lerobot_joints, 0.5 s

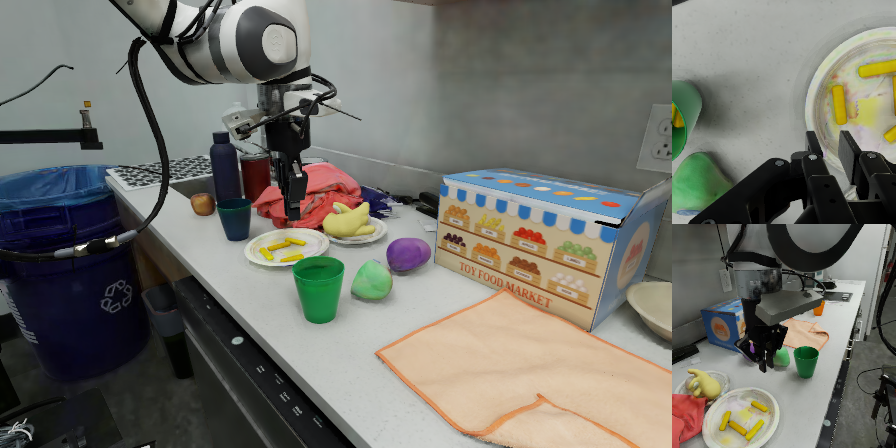R joints 10 7 8 -119 0 126 40, 541 182 123, 1 3 -100, 38 92 3, 21. Camera 163 -340 351, 63 68 -37, 73 -69 -2
{"j1.pos": 9.9, "j2.pos": 6.5, "j3.pos": 8.5, "j4.pos": -118.9, "j5.pos": 0.0, "j6.pos": 126.2, "j7.pos": 40.4, "grip.pos": 24}

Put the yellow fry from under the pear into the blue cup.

{"j1.pos": 13.4, "j2.pos": 16.3, "j3.pos": 10.5, "j4.pos": -107.6, "j5.pos": -3.8, "j6.pos": 123.5, "j7.pos": 38.7, "grip.pos": 23}
